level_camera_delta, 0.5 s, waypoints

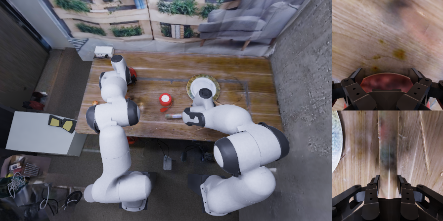R 197 1103 378, 0 100 -1, 5 -1 -100, 31. L -297 1146 632, 0 100 0, -92 0 -40, 85. Camera 1163, 0 94 35, 100 1 0

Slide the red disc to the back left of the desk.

R446500483500503500469 L504479493500500500500
